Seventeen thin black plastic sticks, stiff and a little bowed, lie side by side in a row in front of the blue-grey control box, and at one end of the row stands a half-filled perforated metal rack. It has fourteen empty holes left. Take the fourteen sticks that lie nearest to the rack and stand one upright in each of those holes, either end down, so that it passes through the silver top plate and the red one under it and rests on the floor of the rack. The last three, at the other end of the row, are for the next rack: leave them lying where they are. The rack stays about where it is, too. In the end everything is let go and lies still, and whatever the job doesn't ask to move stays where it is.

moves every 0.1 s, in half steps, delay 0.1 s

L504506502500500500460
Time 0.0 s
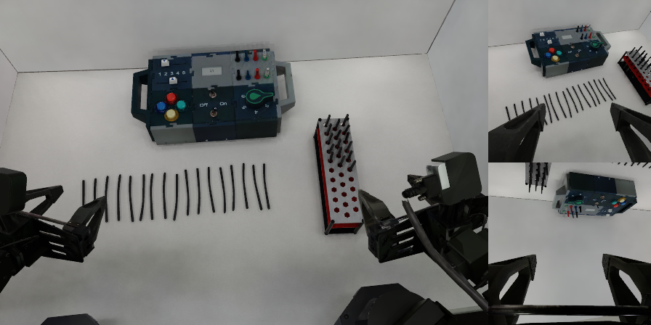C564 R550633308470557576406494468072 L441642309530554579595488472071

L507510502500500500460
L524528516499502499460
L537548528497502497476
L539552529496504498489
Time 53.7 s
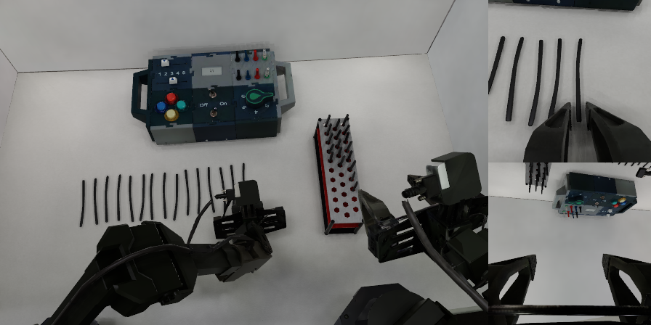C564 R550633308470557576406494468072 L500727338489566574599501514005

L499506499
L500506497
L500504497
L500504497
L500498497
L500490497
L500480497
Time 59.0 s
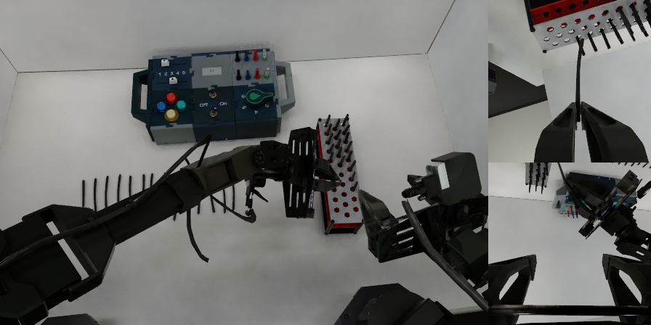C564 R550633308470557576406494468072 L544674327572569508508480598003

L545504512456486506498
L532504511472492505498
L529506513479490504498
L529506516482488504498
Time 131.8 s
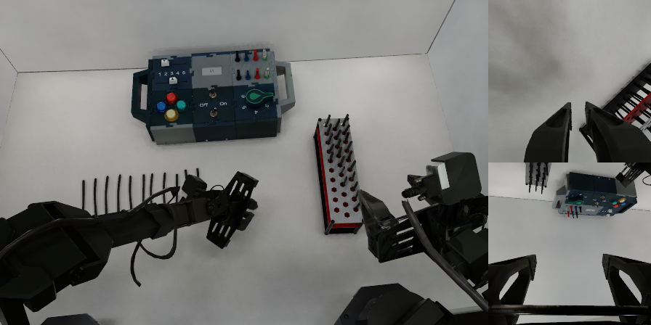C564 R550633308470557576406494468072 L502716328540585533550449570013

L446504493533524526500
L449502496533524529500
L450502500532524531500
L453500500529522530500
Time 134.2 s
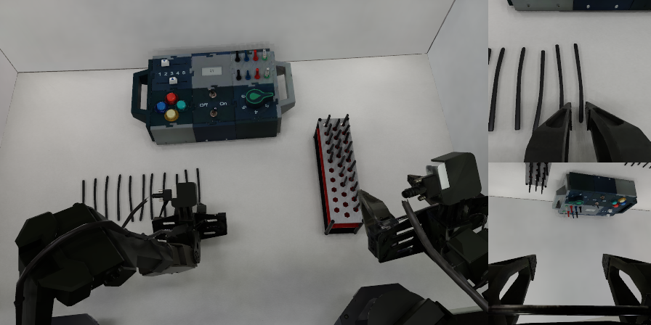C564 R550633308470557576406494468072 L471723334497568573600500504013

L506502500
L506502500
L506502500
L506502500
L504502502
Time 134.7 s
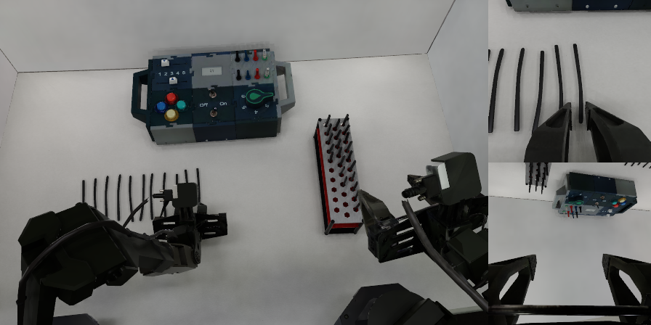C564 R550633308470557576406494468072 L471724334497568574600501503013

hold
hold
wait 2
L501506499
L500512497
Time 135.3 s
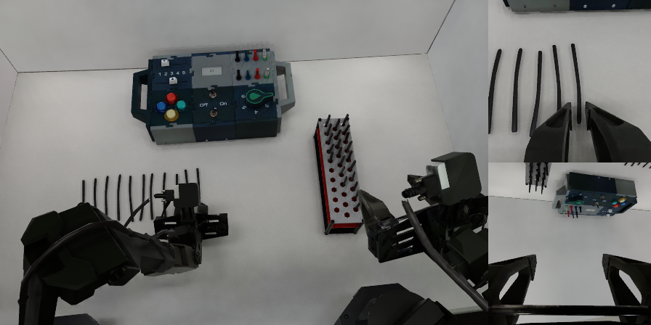C564 R550633308470557576406494468072 L472724334497567574600501502013

L503516497
L501516499
L501516499
L501512499
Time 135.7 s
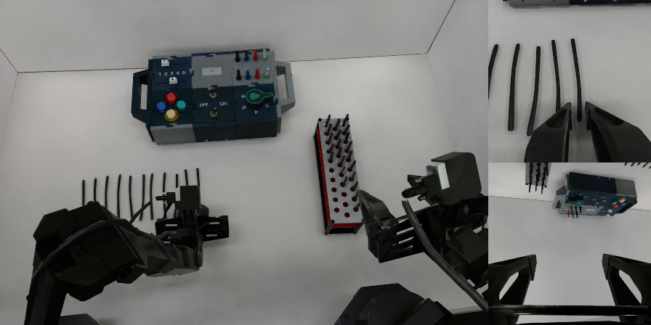C564 R550633308470557576406494468072 L472727334497567574600501502013

L500506500
L499506499
L499506499
L499506499
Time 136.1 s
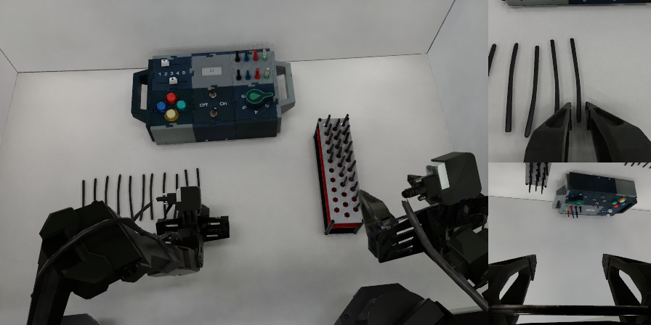C564 R550633308470557576406494468072 L472727334498567574600501502014

L499506496
L497506497
L497504497
L497504497
L500504497
L500504497
L500504497
L497504497
L497504497
L497504497499498499486
L497504497499498499486
hold
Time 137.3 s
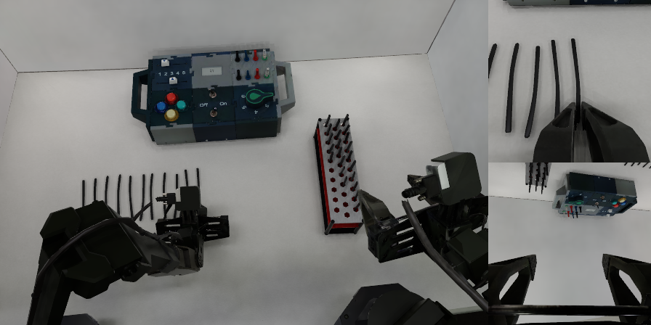C564 R550633308470557576406494468072 L472727334497567575600500503003

L502504496
hold
L500504494
L502496496
L499490496
L500478497
L502470496
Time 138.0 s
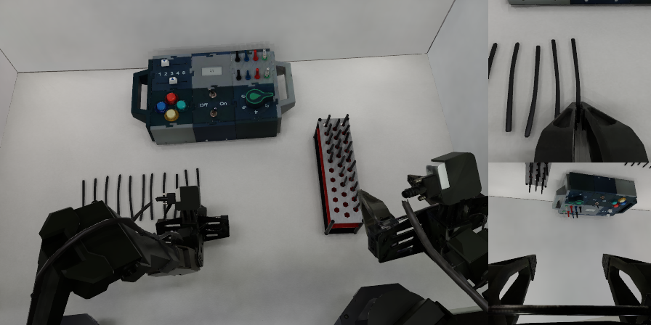C564 R550633308470557576406494468072 L472727334497568574600501503003

L500472497
L499480499
L499486499
L499486499
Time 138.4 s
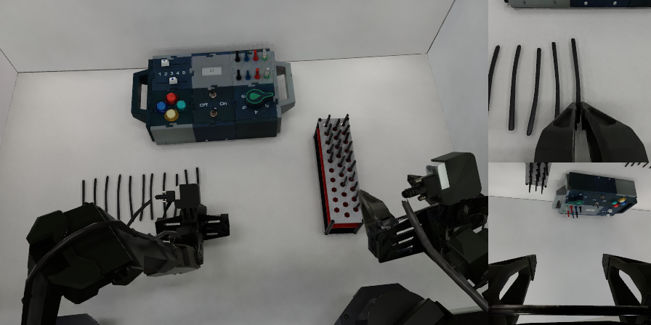C564 R550633308470557576406494468072 L472725334497568573600501504003

L499488499
L499488499
L499492499
L500494500
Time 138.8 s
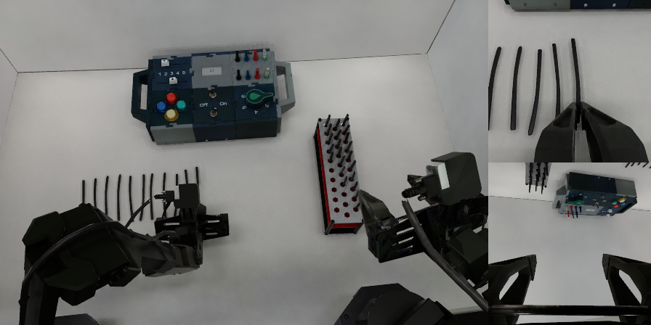C564 R550633308470557576406494468072 L472724334497568574600500503003

hold
hold
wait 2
L501484501500500497498
L504470502497498494498
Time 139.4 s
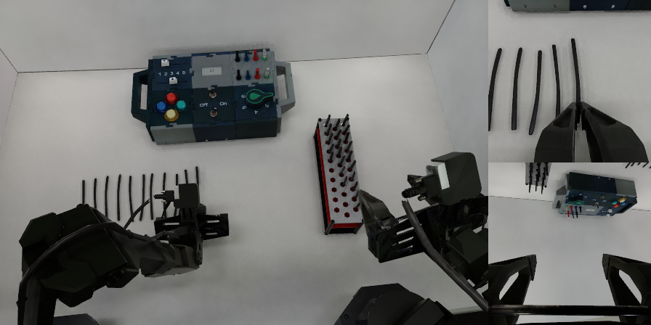C564 R550633308470557576406494468072 L472723334498567574600500503003

L513458502493494479498
L521452502490490466498
L521458505487488460498
L522464506485486459498
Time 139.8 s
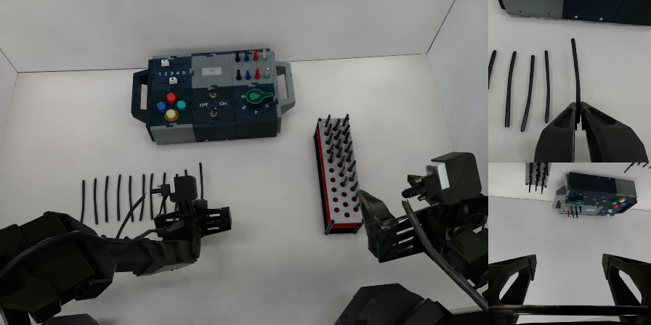C564 R550633308470557576406494468072 L476714334507570571598484507003

L525474503483488459498
L528476504483488459498
L531480504480488461498
L535484505478488463498
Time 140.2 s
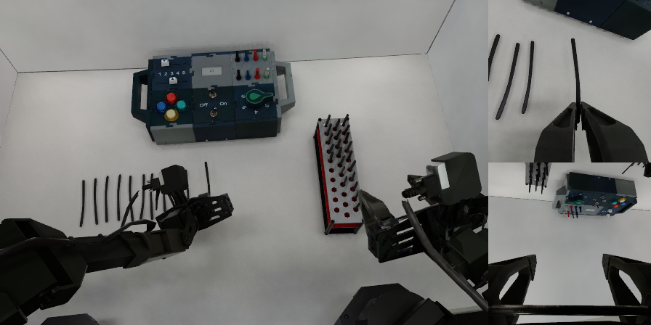C564 R550633308470557576406494468072 L481710333519575563591462518003

L541482508477488461498
L545478512477486461498
L548474513477486464498
L551472513477486464498
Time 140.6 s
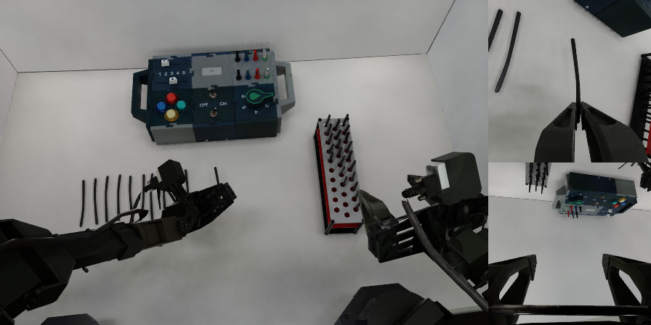C564 R550633308470557576406494468072 L487708333531578554578447533003

L553470513475486465498
L555468511474486467498
L559464513473484468498
L562462513471482470498
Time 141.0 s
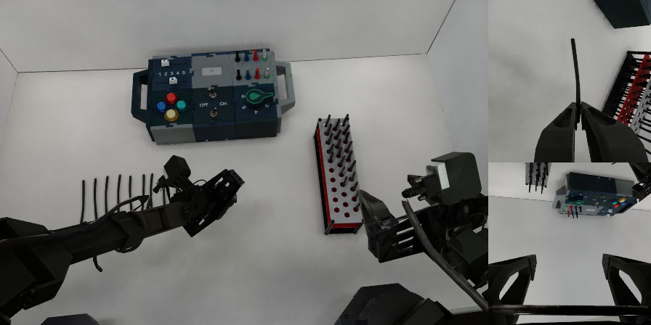C564 R550633308470557576406494468072 L496704332542579544563440549003

L566460512471482472498
L568462510469484477498
L572460509469484479498
L573460505468482481498
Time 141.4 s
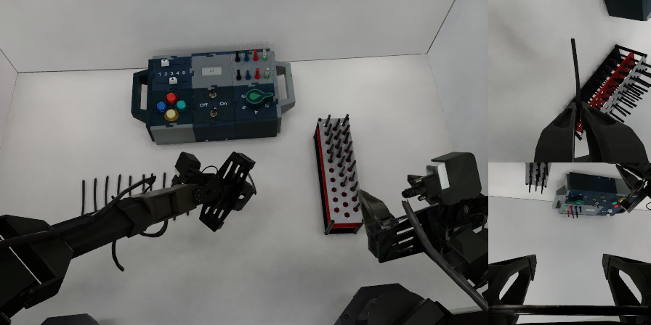C564 R550633308470557576406494468072 L507696333550579535544442569003

L579454502468482481498
L581452501468482481498
L585446499468480481498
L588442499467480482498
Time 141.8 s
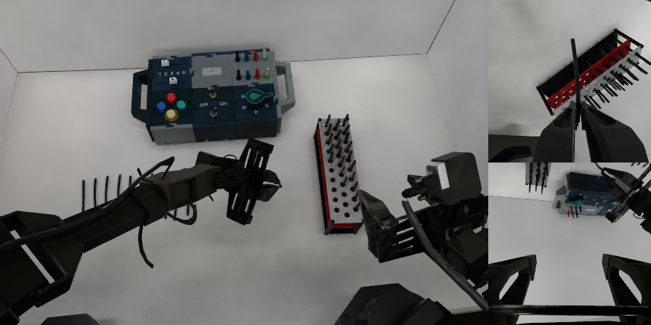C564 R550633308470557576406494468072 L520688333556579526527454585003

L592442498467480482498
L593446497466480485498
L589454501469478485498
L579464502471480487498
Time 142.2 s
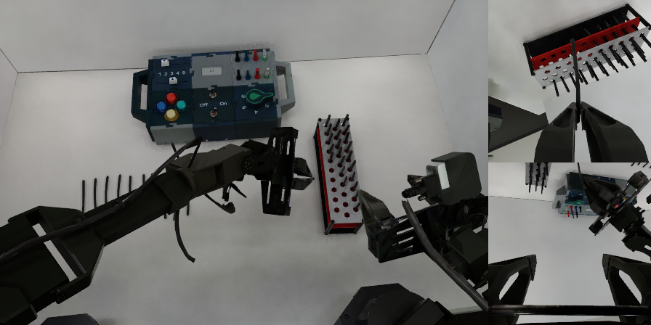C564 R550633308470557576406494468072 L535678331560578518510471595003

L561476506479484490498
L551484510482486490498
L548490510483486491498
L545492510485488493498
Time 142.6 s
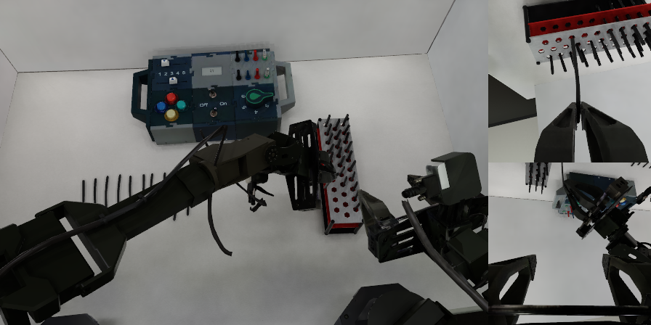C564 R550633308470557576406494468072 L543676332563576514499482598003

L538494508487490493498
L532494508490492493498
L522492506492494494498
L521498505493496496498
